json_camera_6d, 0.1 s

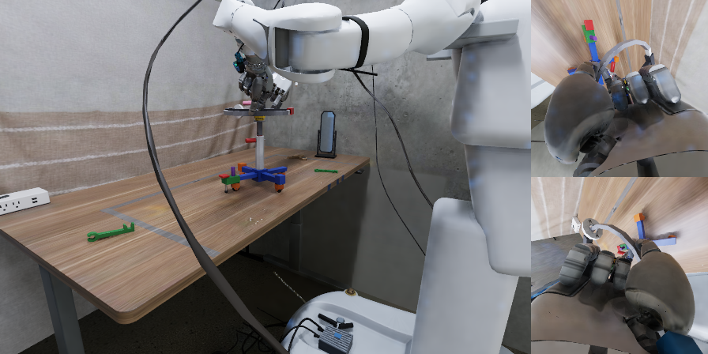R 25 -256 1148, -48 79 38, 41 -18 89, 7, tips -44 -153 229, -42 -165 228, -20 -142 134, 1 -143 131, 21 -149 123. L -42 -197 912, -48 81 35, 13 -32 94, 5, tips -60 157 215, -60 171 216, -32 149 122, -11 151 120, 9 157 112. Camera 329, 0 -96 -27
{"right": {"position": [0.025, -0.256, 1.148], "rotation": [-0.776, -0.583, 0.241, 0.414, -0.182, 0.892], "gripper": 0.007, "thumb": [-0.044, -0.153, 0.229], "index": [-0.042, -0.165, 0.228], "middle": [-0.020, -0.142, 0.134], "ring": [0.001, -0.143, 0.131], "little": [0.021, -0.149, 0.123]}, "left": {"position": [-0.042, -0.197, 0.912], "rotation": [-0.870, -0.491, -0.047, 0.133, -0.324, 0.937], "gripper": 0.005, "thumb": [-0.060, 0.157, 0.215], "index": [-0.060, 0.171, 0.216], "middle": [-0.032, 0.149, 0.122], "ring": [-0.011, 0.151, 0.120], "little": [0.009, 0.157, 0.112]}}

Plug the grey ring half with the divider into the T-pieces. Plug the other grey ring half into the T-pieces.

{"right": {"position": [0.025, -0.256, 1.148], "rotation": [-0.776, -0.583, 0.241, 0.414, -0.182, 0.892], "gripper": 0.000, "thumb": [-0.044, -0.153, 0.229], "index": [-0.042, -0.165, 0.228], "middle": [-0.020, -0.142, 0.134], "ring": [0.001, -0.143, 0.131], "little": [0.021, -0.149, 0.123]}, "left": {"position": [-0.039, -0.198, 0.919], "rotation": [-0.871, -0.489, -0.044, 0.137, -0.327, 0.935], "gripper": 0.000, "thumb": [-0.060, 0.157, 0.215], "index": [-0.060, 0.171, 0.216], "middle": [-0.032, 0.149, 0.122], "ring": [-0.011, 0.151, 0.120], "little": [0.009, 0.157, 0.112]}}
